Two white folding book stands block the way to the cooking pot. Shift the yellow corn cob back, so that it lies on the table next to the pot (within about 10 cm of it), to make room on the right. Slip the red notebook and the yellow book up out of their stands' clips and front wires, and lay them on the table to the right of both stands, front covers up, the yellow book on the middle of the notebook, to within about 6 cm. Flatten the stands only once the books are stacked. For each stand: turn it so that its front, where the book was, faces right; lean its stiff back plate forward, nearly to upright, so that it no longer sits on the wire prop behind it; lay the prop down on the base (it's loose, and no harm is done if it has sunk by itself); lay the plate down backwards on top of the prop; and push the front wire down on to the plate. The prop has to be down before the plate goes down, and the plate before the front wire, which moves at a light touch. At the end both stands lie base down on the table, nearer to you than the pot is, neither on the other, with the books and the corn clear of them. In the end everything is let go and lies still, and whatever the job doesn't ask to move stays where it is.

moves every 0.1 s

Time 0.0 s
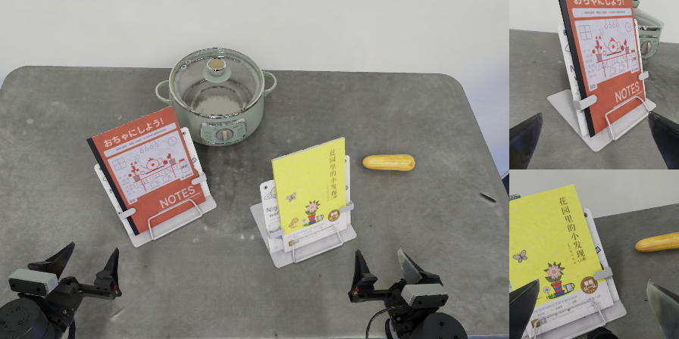C559 R566669309484519597596525511088 L434673312521526594597483483088

R502501504500498499488 L499498504500501500467
R504502508500496497488 L497496508500502499467
R507505516500491493493 L495487518500504499480
R510505523501486490500 L494480526501506499500
R511503528502483488500 L493476532502508499500
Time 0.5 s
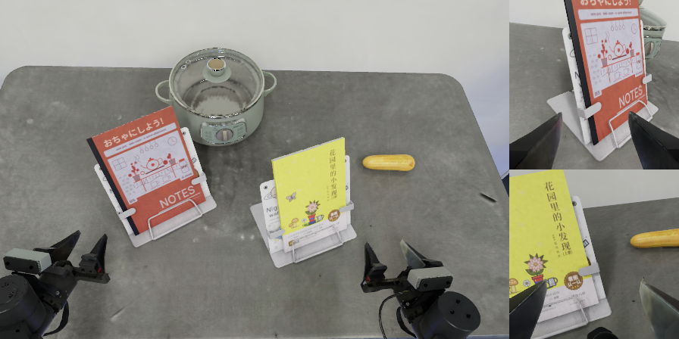C559 R572674316478526594597519517076 L432671319525531592596478481055

R510500529504482487500 L493475533502509499500
R507495522506486489500 L496480524503507499500
R508497521505486489500 L496482523502507499500
R511502525503485489500 L495482528500508498500
R510503521502488490500 L495483524500507499500
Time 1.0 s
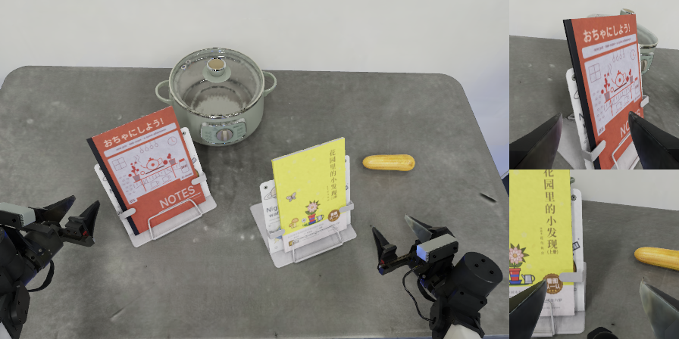C559 R578676328462529588592504538076 L429663332536530588592475471055

R510504521502487490500 L496483523500509499500
R513506525501485489500 L496483527498511498500
R510507520500488491500 L497487521498509498500
R509508519500487491500 L497488519497510497500
R513510524499485490500 L495486523496512496500
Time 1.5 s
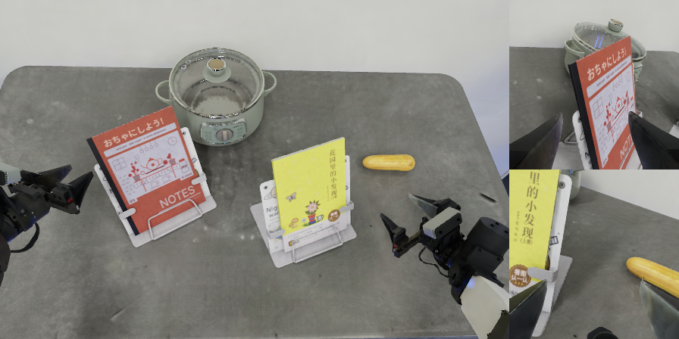C559 R585679340452535580583489555076 L426655345550530581586470459055

R510509518499489492500 L497490518497510497500
R509511517499488492500 L498493515497511497500
R512512523499485491500 L497491519496512497500
R509510517498488493500 L498493514497510497500
R508511515498488493500 L501497512496510497500
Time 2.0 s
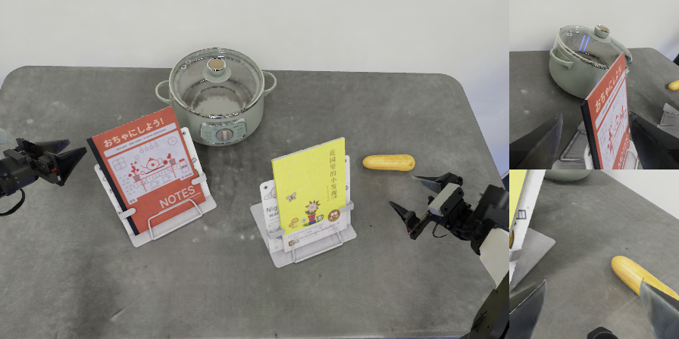C559 R592683351444545570569477569076 L424650354563531571577464447055

R512511522498486492500 L502496516495513496500
R508510517498488494500 L501498512496510497500
R508512516497488493500 L505501509496510496500
R512514522497486491500 L508500511496512496500
R509513516498489493500 L507501509497510496500
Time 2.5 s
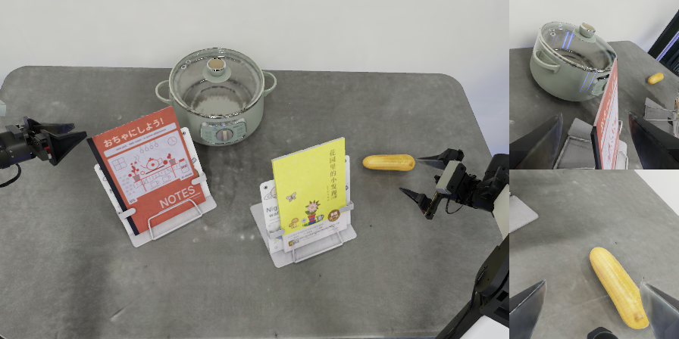C559 R600687362440554559550468581076 L425648361575531558566458438055

R507514513497489494500 L511503506497511496500
R510512517497489494500 L512502507497511496500
R509513516497489494500 L513503506497510496500
R506512510496491495500 L511504503497509497500
R504511509496492497500 L510503503497508497500
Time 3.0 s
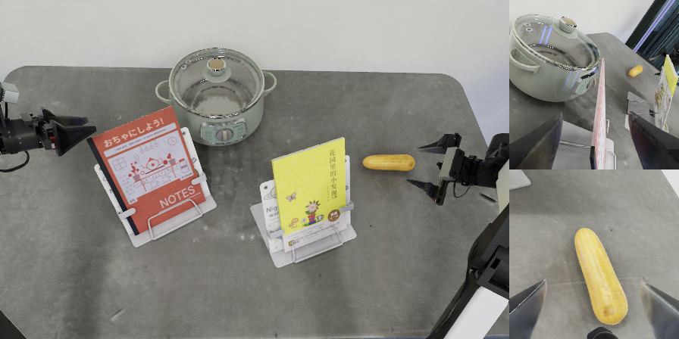C559 R606690372439563549532463587076 L429648365584530546555453431055

R503510507497494498500 L509504502497507497500
R501510504497495499500 L508504501498506497500
R501508503497496499500 L506503501498505497500
R500507502497496500500 L505502501498504498500
R500508502496497501500 L506502501498504498500
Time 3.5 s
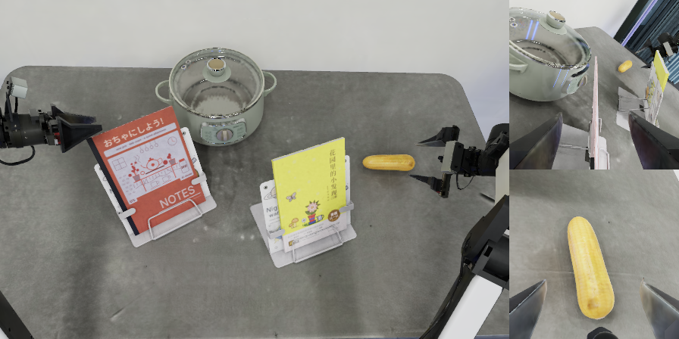C559 R608691375440566545524462589076 L432649366587530539549451428055

R500509502496497501500 L507503501498504497500
R499509502497497500500 L507504501498504497500
R498508500497498501500 L504503500499503498500
R497506498497499502500 L502502500
R497506497497499503500
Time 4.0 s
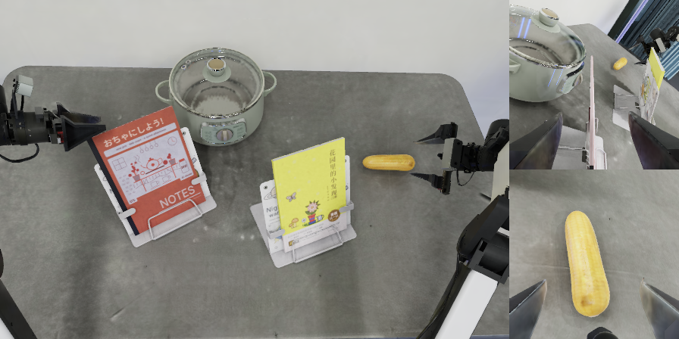C559 R609692377440568542520462590076 L434649366589529536546450427055

R497506497497500503500
R496507497497500503500
R496506497497500503500
R497505497498500503500
R497505497498500503500
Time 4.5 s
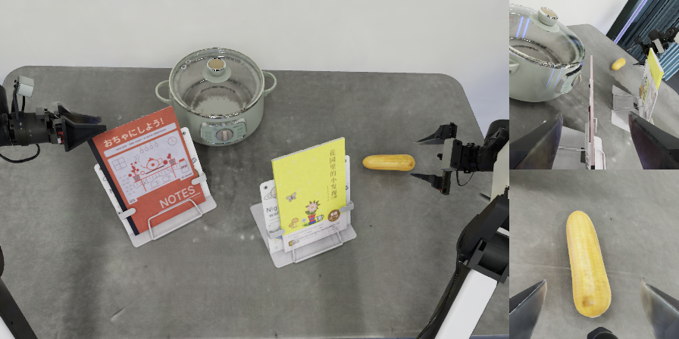C559 R609692377440568542520462591076 L434650366589528535545449427055

R497505498498500503500
R497504498498500503500
R497503498498500503500
R497503498498500503500
R497504498498500503500
R496505498498500503500
R496505498498500503500
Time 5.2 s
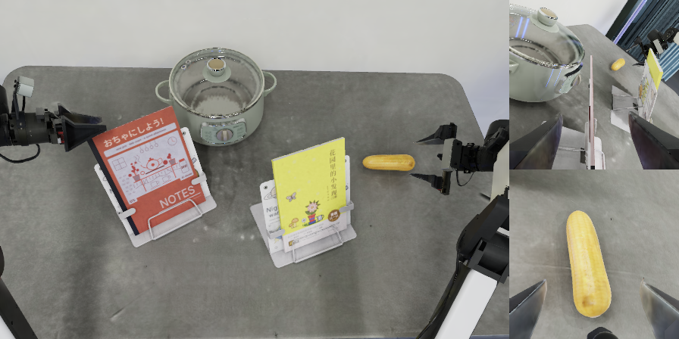C559 R609692377440568542520462590076 L434650366589528535545449427055

R497505498498500503500
R497504498498500503500
R497504498498500503500
R496504498498500503500
R496504498498500503500
R497504498498500503500
R497504498498500503500
R496504498498500503500
R496504498498500503500
R497504498498500503500
R494507499498500503500 L502503499
R490511502498500503500 L503505498
R485517506497500503500 L507510497
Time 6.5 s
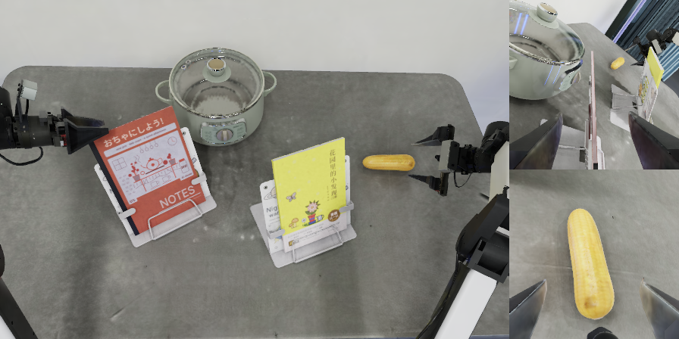C559 R608694378440568542520462590076 L435652366590528534544447427055

R481519509498500503500 L508511496
R484518507497501503500 L507508497
R488518505497501503500 L505506498
R490516505498501503500 L504506498
R491517503497501503500 L504506499
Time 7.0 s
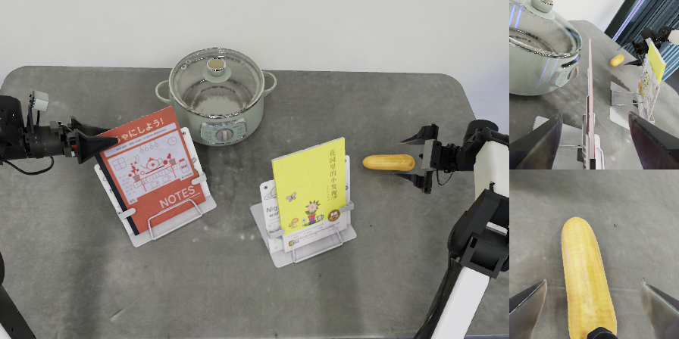C559 R602700381439568542519462590076 L438657364590527534543447427055

R491515502497501503500 L503505499
R491514501497500503500 L502503499
R493512500497500502500 L501502499
R494512500497501502500 L501503499
R494512501497501503500 L501503499
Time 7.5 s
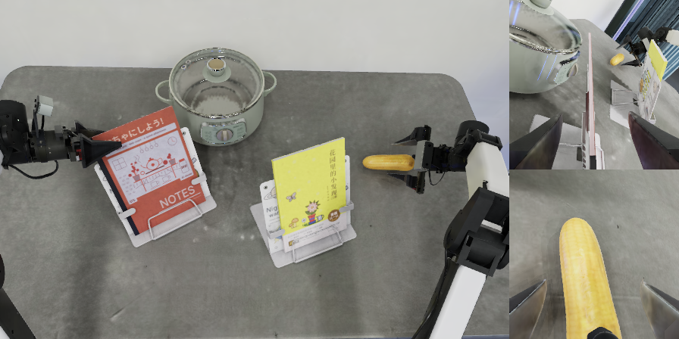C559 R600703383440568541519462590076 L440659363590527534543447427055

R493512501497501503500 L501504499
R493510500497500503500 L501502500
R495508499497500503500
R497508497497501503500
R497507497497501503500
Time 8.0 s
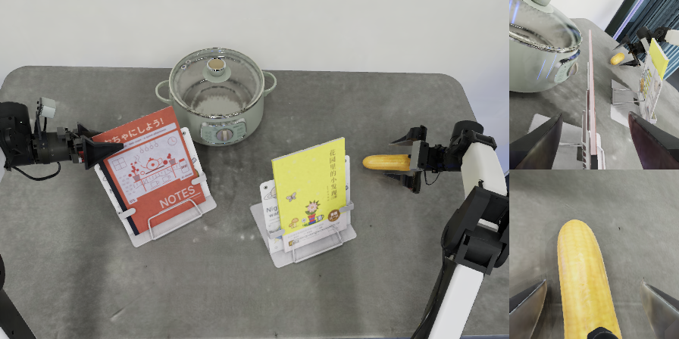C559 R598704384439568541519462591076 L440660363590527534544448427055

R497506497497501503500
R497504498497500502500
R497504498497500502500
R498504498498500503500
R498506496497500503500
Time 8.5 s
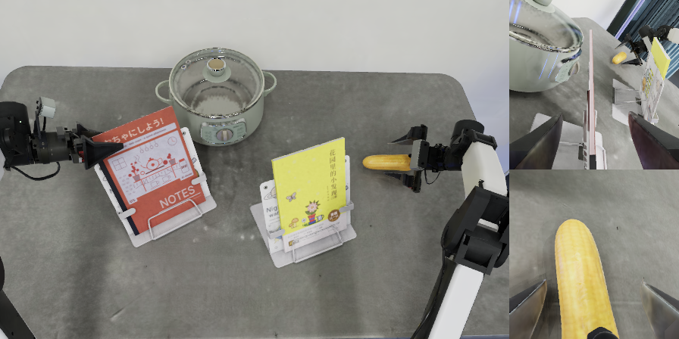C559 R598704384440568541519462590076 L440660363589528535545448427055

R497506497497500503500
R496506497497500503500
R496507497497500503500
R497507497497500503500
R497507496497500503500
R497506496498500503500
R497506497498500503500
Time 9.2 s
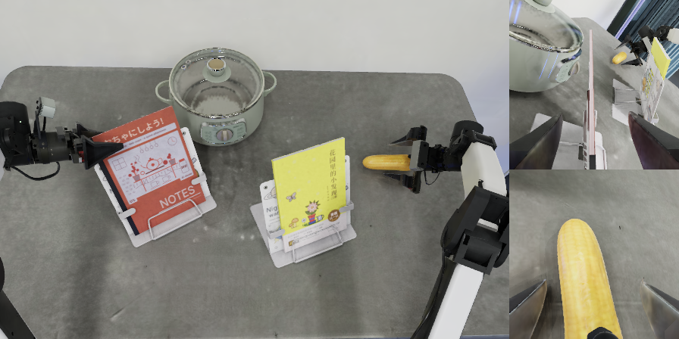C559 R598705384439568541519463591076 L440660363589528535545449427055

R497505497498500503500
R497503498498500503500
R497504498498500503500
R497504498498500502500
R497504498498500503500
R497504497498500503500
R497504497498500503500
R497505497498500503500
R497504497498500503500
R497504497498500503500
R497504497498500503500
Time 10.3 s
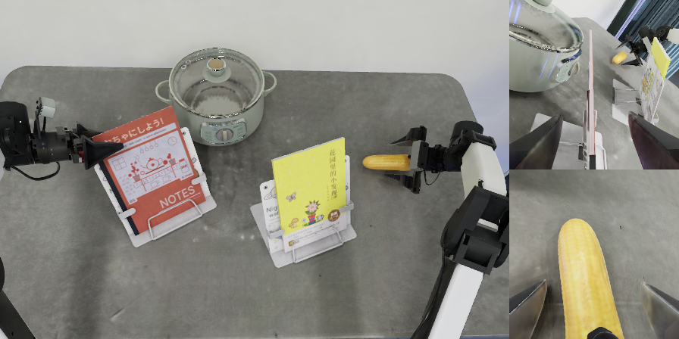C559 R598705384439568541519463591076 L440660363589528535545449427055

R497504498498500503460 L500500500500499500460
R497504497498500503460 L500500500500499500460
R497503498498500502460 L500500500500500500460
R497503498498500502460 L500500500500500500479
R497504498498500502461 L500500500500500499495
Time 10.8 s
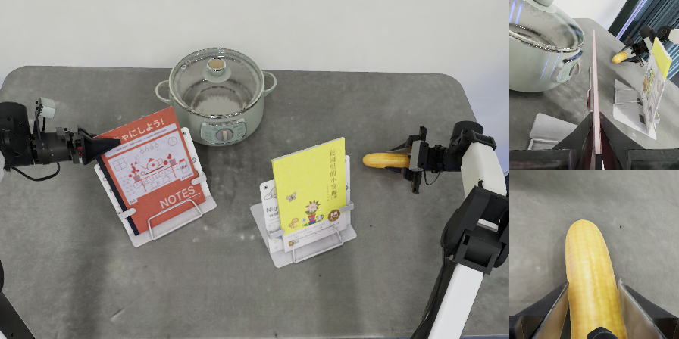C559 R598705384439568541519463591039 L440660363589528536545449427004

R498504498498500502462
R498503498499500502462
R497503499
R497503499
R497503498498500502490
R497504498498500502490
R498504498
R498505498
R498506498
R497507498498500502490
R497507498498500502490
R497503497498500502490 L500495501
